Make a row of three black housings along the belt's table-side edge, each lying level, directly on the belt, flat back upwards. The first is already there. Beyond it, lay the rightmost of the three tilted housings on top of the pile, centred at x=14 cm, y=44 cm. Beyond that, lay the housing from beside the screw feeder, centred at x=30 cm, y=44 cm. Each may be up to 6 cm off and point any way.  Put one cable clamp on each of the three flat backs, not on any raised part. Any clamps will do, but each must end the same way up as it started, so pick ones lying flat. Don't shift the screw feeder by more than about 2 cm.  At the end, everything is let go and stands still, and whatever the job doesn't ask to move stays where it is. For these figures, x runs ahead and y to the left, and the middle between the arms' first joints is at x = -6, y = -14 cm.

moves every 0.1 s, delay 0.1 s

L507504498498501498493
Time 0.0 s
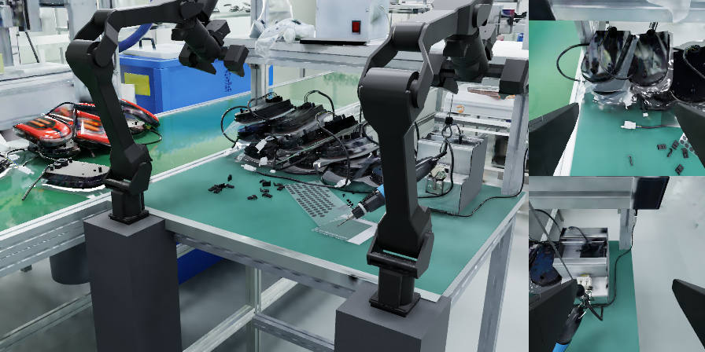C519 R602548524546562563581500441085 L476552614543565562582499443087

L514509496496502496493
L525517493492503492487
L534523490490504490487
L542527489487505488479
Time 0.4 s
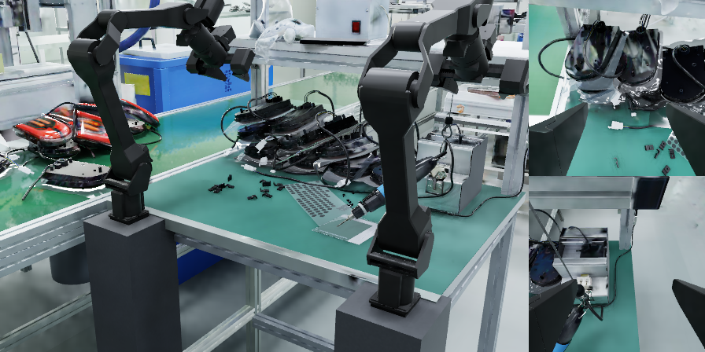C519 R602548524546562563581500441085 L485558612552566555580486441061

L546529487486506486488
L546530487486506486476
L545529488487506487493
L542527494490504490484
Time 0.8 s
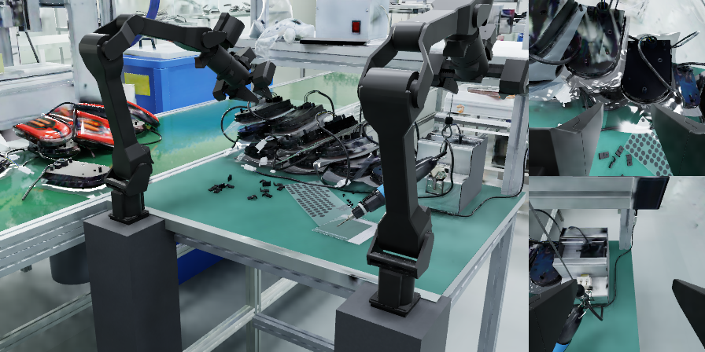C519 R602548524546562563581500441085 L503570608568563538570461440025

L539527499493503492500
L534524505496502496494
L531522509
L523515508
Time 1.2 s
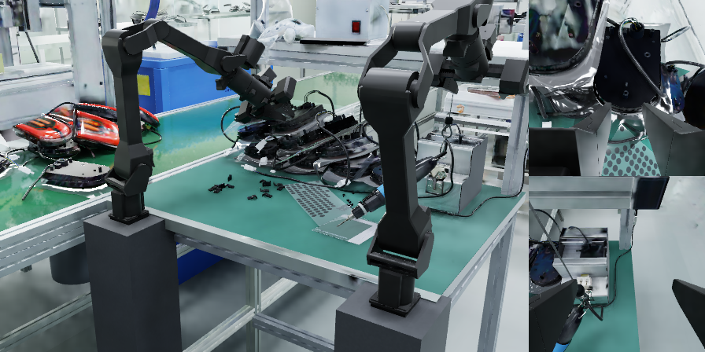C519 R602548524546562563581500441085 L517581609573561531565452441025

L517512507
L509505504
L503501502
hold
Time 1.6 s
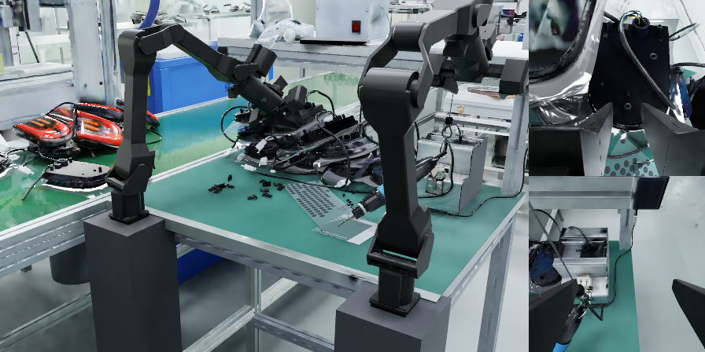C519 R602548524546562563581500441085 L521584611573561532565452441025

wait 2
L501501500
L503502500501500499500
L504502501
L504504501
L502503501
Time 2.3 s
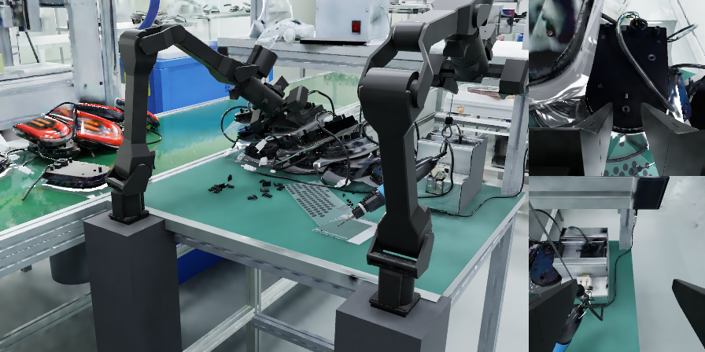C519 R602548524546562563581500441085 L523585611574560532565452441025

L502501501
L503501501
L504503501
L504503501501499500500
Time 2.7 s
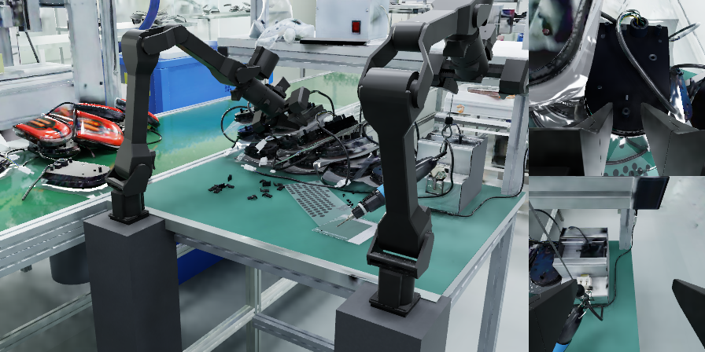C519 R602548524546562563581500441085 L524586611574560532565452441025

L503502501
L502503500
L502503500
L502505498
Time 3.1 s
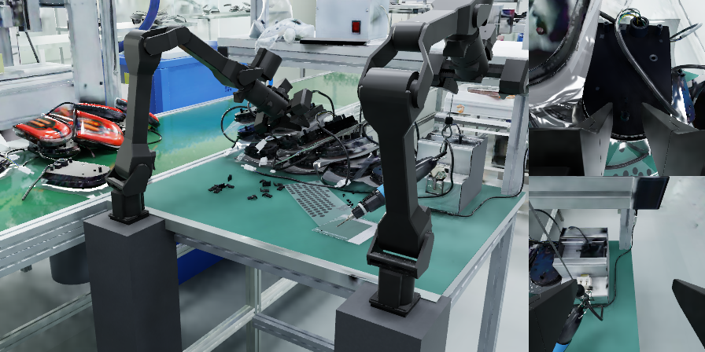C519 R602548524546562563581500441085 L525587611573559534566453441025

L502504499
L501503499
L501503500
L501505499
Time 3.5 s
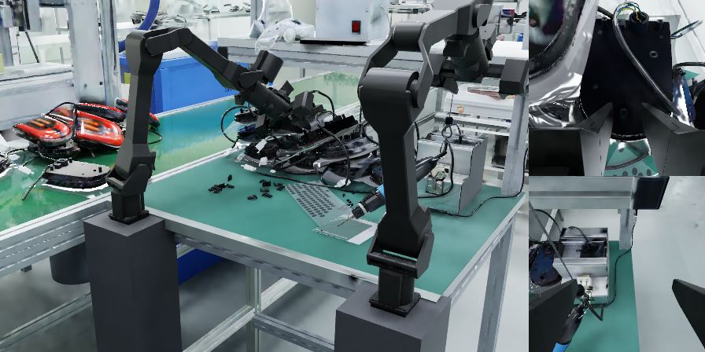C519 R602548524546562563581500441085 L526588611573559533565453441025

L501505499
L502504499
L502504498
L501504498
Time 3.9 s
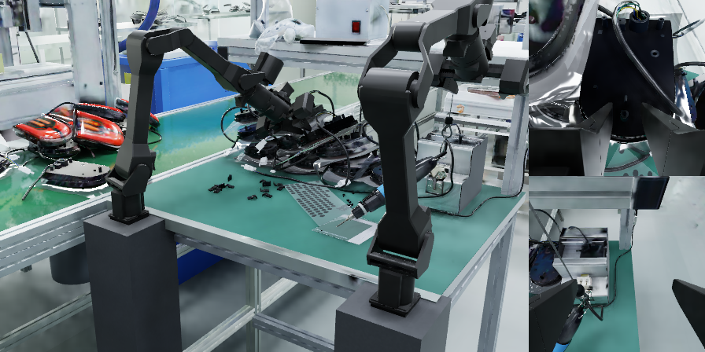C519 R602548524546562563581500441085 L526589611573559534565453441025

L500500500
L500500500
hold
hold
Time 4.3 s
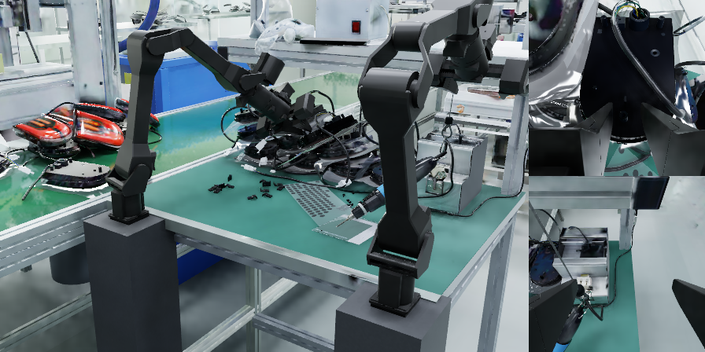C519 R602548524546562563581500441085 L526589611573559534566453441025

hold
L499501500
L500501500500500500475
L500500500500500500475
L500500500500500500488
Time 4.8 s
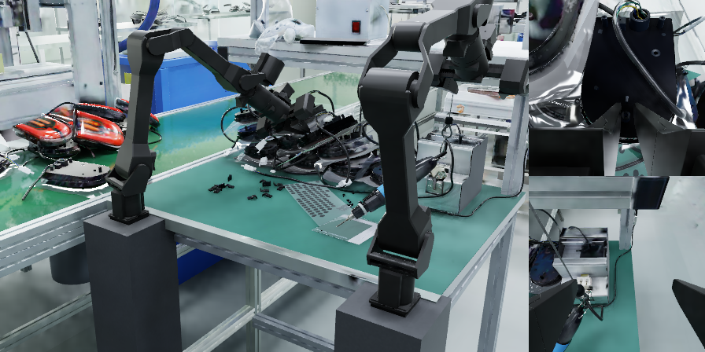C519 R602548524546562563581500441085 L526589611573559534566453441006

L500500500500500500494
L500500500500500500494
L500500499500500500494
L500496498
L500490496
L496484491
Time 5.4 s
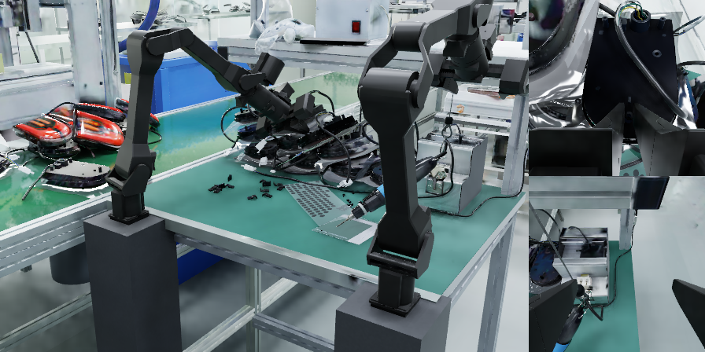C519 R602548524546562563581500441085 L526588610573560534566453441006

L493479486
L495486491
L498493498
L499498502
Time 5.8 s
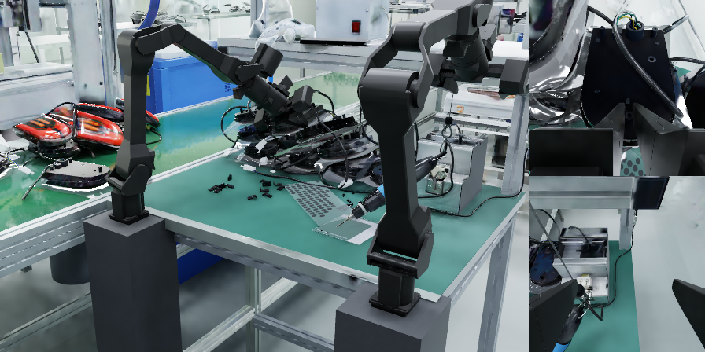C519 R602548524546562563581500441085 L525584606573560533566453441006

L500498501
L500498501
L500497501
L501497501
L501498500
hold
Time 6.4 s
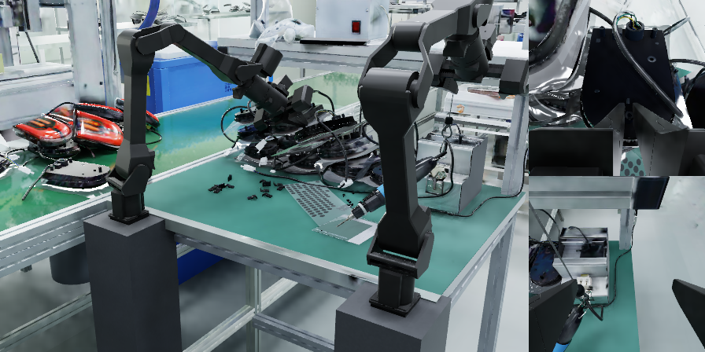C519 R602548524546562563581500441085 L525583606573560534566453441006

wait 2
L498495496
L497490491501500501495
L495484483502501502495
L493479478503501503495
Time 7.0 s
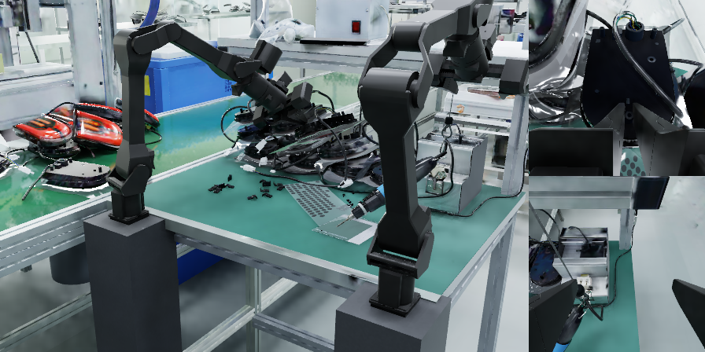C519 R602548524546562563581500441085 L524580603572560534566454441006

L488473470504501503495
L484471463504500504495
L476477458504500505495
L471483455503501505495
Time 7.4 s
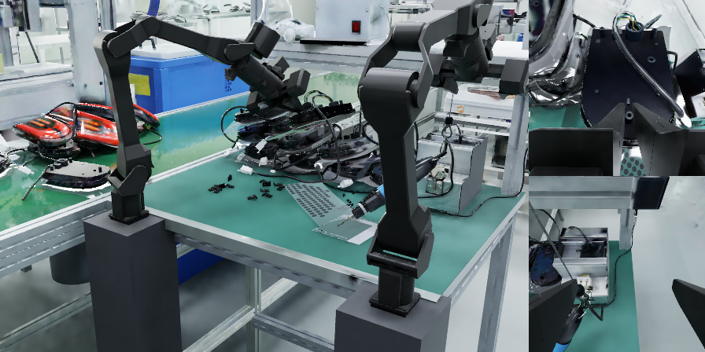C519 R602548524546562563581500441085 L518568589569562537568462437006

L467484457504501505495
L467481460504501505495
L469467476505501506495
L471456491506501506495
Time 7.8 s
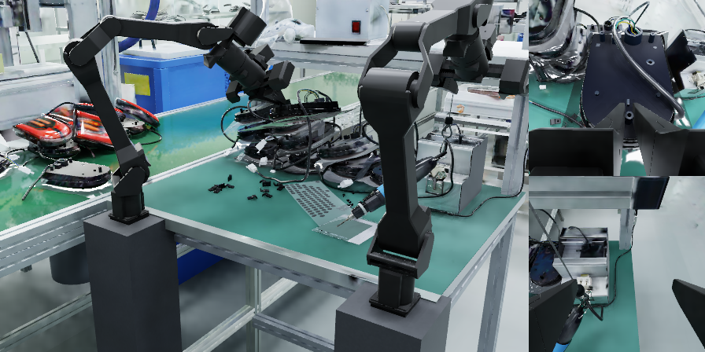C519 R602548524546562563581500441085 L506559573565565539569470434005

L473449505507500506495
L474450510507500507495
L471455517506497507495
L466461522506494507495
